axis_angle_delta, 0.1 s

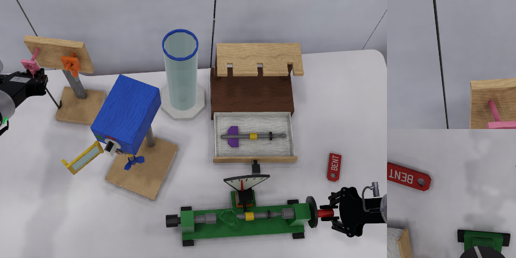R 280 -246 96, 19 49 -85, -98 3 -20, 15. L 583 305 201, 78 -19 -60, -24 -97 0, 14. Camera 133 33 914, 39 -4 -92, -9 -100 0

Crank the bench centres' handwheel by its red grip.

right position: 1.2 0.1 0.2; rotation: 0.43 -0.90 -0.01 0.3; gripper: 1.0
left position: 0.2 -0.1 0.0; rotation: -0.76 0.32 0.56 0.2; gripper: 0.0
